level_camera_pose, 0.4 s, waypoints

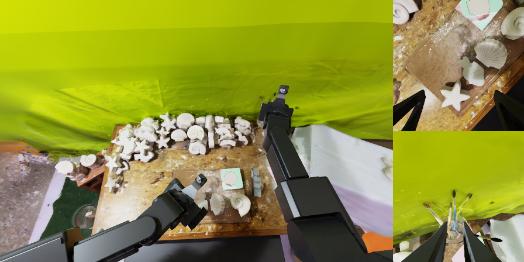R 299 542 426, 32 47 82, 94 -10 -32, 21. L -24 608 93, 28 91 29, 71 1 -71, 91. Base. Camera 727, -1 87 50, 100 1 0
R575636357532547582594490468021 L494652273528591529571501429091 B500500500

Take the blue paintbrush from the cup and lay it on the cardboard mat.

R575636360531547582595490469021 L466649275526587542586499449097
